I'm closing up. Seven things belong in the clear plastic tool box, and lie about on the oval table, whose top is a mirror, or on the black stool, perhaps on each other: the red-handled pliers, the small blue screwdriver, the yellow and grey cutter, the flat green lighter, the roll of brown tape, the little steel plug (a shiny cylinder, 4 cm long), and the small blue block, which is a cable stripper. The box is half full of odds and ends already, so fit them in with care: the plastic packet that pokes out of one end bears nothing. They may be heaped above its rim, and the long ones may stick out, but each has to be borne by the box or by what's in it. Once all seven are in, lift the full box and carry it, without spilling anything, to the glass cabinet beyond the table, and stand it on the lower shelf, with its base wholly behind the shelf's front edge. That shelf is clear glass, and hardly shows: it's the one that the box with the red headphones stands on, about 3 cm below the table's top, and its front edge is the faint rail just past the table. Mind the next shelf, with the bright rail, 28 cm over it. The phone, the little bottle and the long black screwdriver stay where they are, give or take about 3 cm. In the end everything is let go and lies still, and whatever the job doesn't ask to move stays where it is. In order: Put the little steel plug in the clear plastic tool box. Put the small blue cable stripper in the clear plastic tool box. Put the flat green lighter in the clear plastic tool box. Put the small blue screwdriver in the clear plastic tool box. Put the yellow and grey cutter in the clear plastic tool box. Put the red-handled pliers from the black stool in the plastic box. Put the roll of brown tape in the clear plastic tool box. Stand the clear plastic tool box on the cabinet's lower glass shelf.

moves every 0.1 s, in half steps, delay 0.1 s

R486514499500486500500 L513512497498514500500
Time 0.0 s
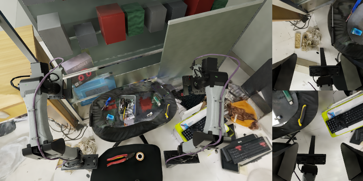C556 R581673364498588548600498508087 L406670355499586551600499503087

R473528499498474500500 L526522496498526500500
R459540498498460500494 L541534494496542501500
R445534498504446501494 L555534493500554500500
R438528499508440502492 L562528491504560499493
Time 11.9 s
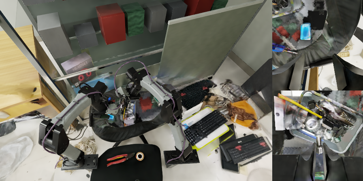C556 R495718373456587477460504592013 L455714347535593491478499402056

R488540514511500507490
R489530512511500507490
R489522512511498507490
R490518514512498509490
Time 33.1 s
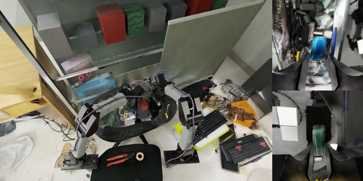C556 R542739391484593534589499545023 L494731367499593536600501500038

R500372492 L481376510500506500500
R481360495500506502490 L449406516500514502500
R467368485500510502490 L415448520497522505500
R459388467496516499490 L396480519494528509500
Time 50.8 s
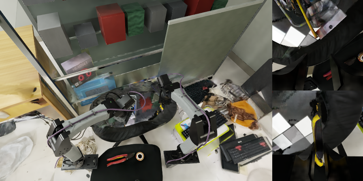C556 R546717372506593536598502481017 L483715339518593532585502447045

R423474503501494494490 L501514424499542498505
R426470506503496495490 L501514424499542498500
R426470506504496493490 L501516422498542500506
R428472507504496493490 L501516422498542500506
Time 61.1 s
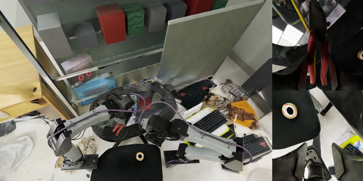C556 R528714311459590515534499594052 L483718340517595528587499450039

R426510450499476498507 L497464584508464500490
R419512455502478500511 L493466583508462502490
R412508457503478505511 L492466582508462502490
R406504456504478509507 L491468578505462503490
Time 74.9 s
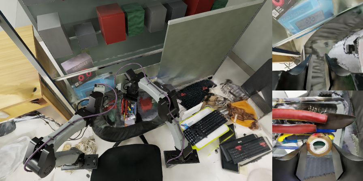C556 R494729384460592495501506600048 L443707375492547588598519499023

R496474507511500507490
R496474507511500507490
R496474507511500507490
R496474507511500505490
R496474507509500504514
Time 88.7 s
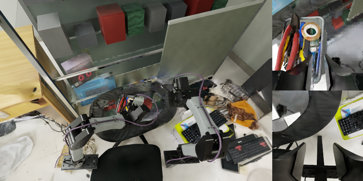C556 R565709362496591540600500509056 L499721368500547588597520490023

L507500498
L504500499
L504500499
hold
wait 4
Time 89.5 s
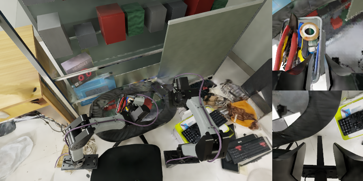C556 R565709362496591540600500509056 L500721368501547588597520489023

L503504505501502496500
L504508507503502495500
L500516506503504495500
L493528502
L484540500498504501500
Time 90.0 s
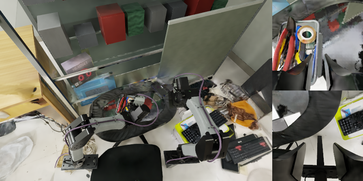C556 R565709362496591540600500509056 L501720368504545589598517488023

L484540500
L484540500497504503500
L482538499
L479538501
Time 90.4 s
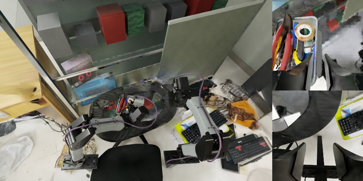C556 R565709362496591540600500509056 L501724368506545589598516485023

L477534500497502505500
L477530500494500507500
L477528502494500507500
L479524503494498507500
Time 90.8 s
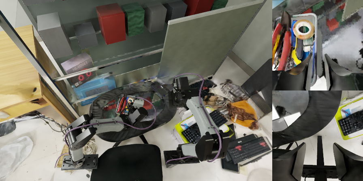C556 R565709362496591540600500509056 L501726367507545589597517483023

L479524503496498507500
L479522501497498505500
L479524501497498505486
L481524501497498505486
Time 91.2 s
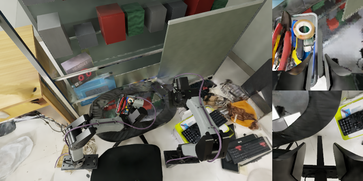C556 R565709362496591540600500509056 L500726367507546589597518483021

L487524501497498503491
L494522500
L496520499
L498520500
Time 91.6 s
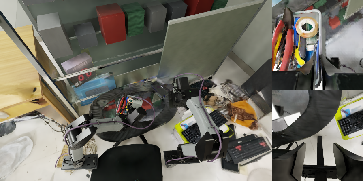C556 R565709362496591540600500509056 L498728368506546588597519484008

L498516501
L498516501
L498516500
L498516500
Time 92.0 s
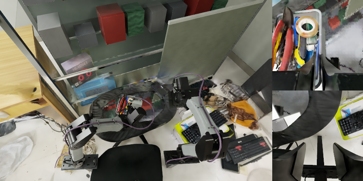C556 R565709362496591540600500509056 L498728368506546588597518484008

L498516500
L498512500500500502492
L498506500500500500492
hold
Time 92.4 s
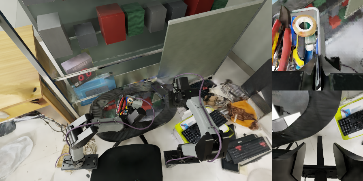C556 R565709362496591540600500509056 L498730368506547588597519484004

L499504498
L499504498
L497504497
L497504497
L499504498
L497504497
L497504497
L499504498
L497504497
L497504497
L499504498
L497504497
L497504497
L497504497
L497504497
L497504497
L497504497
L497504497
L498494501502498500498
L499484504504498499498
L500476508507496498498
L501468511509496496498
L501466511509496496498
L501462511509496496498
L500460508509496498498
L500456508509496498498
L500454506506498500498
L499452504504498499498
L500452502502498500498
L498450500
L498450500500500502498
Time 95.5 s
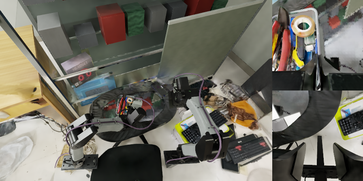C556 R565709362496591540600500510055 L498730368506547588597519484003

L498448500
L498448500
L498448500
L498448500
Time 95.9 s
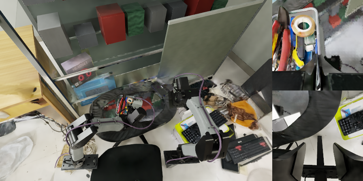C556 R565709362496591540600500510055 L498730368505548588597519483003

L500448500
L501448502
L504450507507498496498
L507452512510498494498
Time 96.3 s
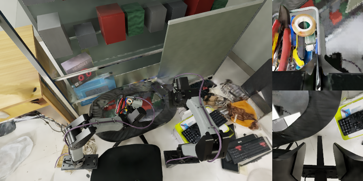C556 R565709362496591540600500510055 L497730366505552585596521481003

L509454515512496493498
L510456517515496491498
L510458519515496491498
L508460518515494491498
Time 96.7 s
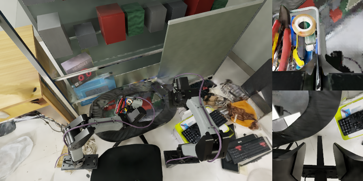C556 R565709362496591540600500510055 L496729365505553584596522480003

L508466518515494491498
L506474516512496495498
L501484513509496498498
L499492506
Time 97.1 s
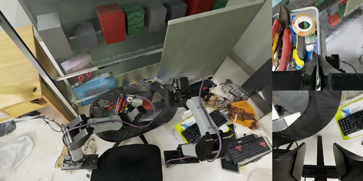C556 R565709362496591540600500510055 L498725367506549587597519483003

hold
hold
hold
hold
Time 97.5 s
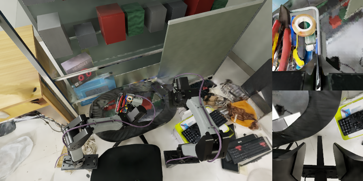C556 R565709362496591540600500510055 L497724368505548588597519484003

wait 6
L488504515500498500498
L473506532500496500498
L458508553498494500498
L444512568498492500498
L453516554496496501498
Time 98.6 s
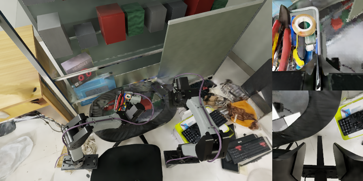C556 R565709362496591540600500510055 L493723373502546589597519488003

L458520551496498501498
L465524549494502499498
L474526547495504497498
L467528556495502497498
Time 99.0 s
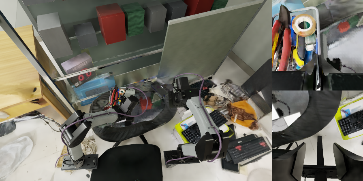C556 R565709362496591540600500510055 L484722383495545589598521495003

L463532563494500499498
L471534559494502499498
L475536566495504497498
L479538573495506497498
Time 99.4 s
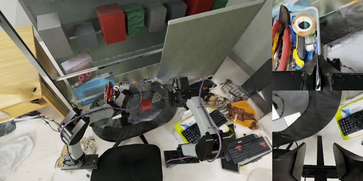C556 R565709362496591540600500510055 L474721391489545588598521501003

L491536570493508494498
L494534571495508495498
L502530565496510493498
L508530558498512493498
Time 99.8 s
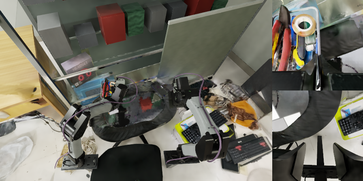C556 R565709362496591540600500510055 L467723400486546587597522504003

L512530550498512493498
L516530541498512493498
L519530538498514493498
L522528536498514491498
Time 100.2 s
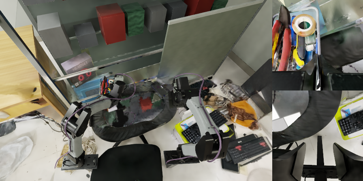C556 R565709362496591540600500510055 L464723406485547587597523505003

L520526536498512491498
L520526536498512491498
L520526536498512491498
L518528535498512491498
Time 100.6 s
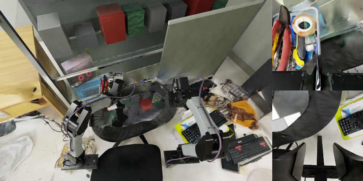C556 R565709362496591540600500510055 L464723409485547587597522504003

L519530530498512491498
L523530524498512493498
L526530521498512491498
L528526519498512491498
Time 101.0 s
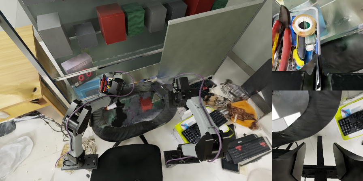C556 R565709362496591540600500510055 L463723411485547587597523504003

L526526519498512491498
L526526519498512491498
L525524515498512491498
L518516511500508494498
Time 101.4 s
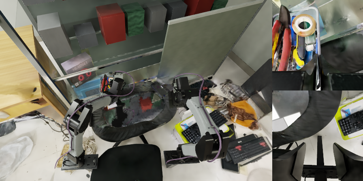C556 R565709362496591540600500510055 L464726412488548587598522502003

L513502507501506494498
L508490508505502495498
L502486507505500497498
L501488504
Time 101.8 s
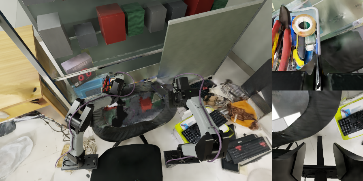C556 R565709362496591540600500510055 L466728412492550586598519498003

L498492501
L498494500
L498496500
L498496500
L498496500
L498496500
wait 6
L490500516
L483500533
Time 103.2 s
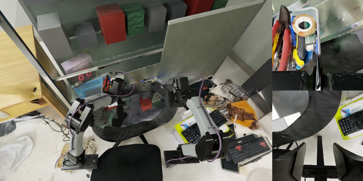C556 R565709362496591540600500510055 L466727413492549587598519498003

L477502550
L476516556
L479534550493504502498
L484546546489508503498
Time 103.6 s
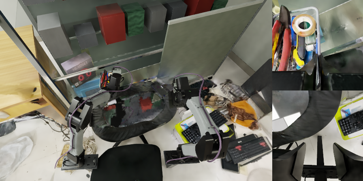C556 R565709362496591540600500510055 L461722422489544589598518504003

L491548543487510501498
L495542546489512501498
L494540550492510498498
L489540551496508499498
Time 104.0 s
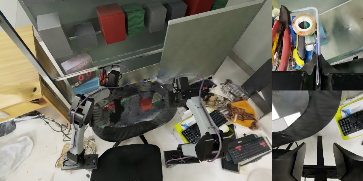C556 R565709362496591540600500510055 L458726430488547588598519503003

L492550541494508499498
L499562535494510499498
L507566529494512499498
L512560526495512497498
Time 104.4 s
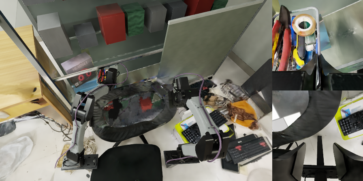C556 R565709362496591540600500510055 L453730436486547587598520504003

L517548521499512496498
L518534517501510494498
L519526513503510495498
L519524513506508493498
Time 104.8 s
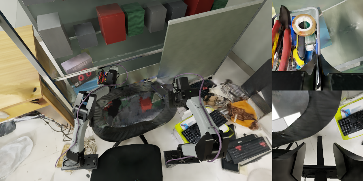C556 R565709362496591540600500510055 L453738437487551585598521502003

L519536507501508494498
L515550498495510495498
L514564487488510497498
L514578479483510496498
